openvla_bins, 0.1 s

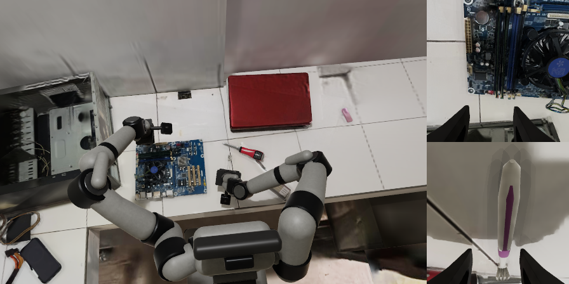R 71 146 1316, 10 -9 99, -99 -13 9, 39. L -267 -7 1220, 1 38 92, 12 92 -38, 35. Camera 1291, -1 -38 -92

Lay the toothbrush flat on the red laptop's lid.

128 129 129 128 128 129 113 128 128 128 128 128 128 103
